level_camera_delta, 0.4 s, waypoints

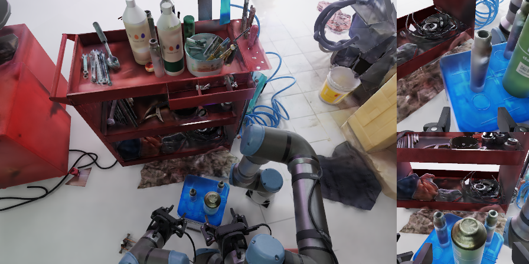R 71 820 144, -20 57 80, 97 0 25, 88. L -84 946 171, 37 68 63, 86 1 -51, 55. Camera 1296, 0 87 50, 100 0 0

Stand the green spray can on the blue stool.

R500500500 L498490497500500500533
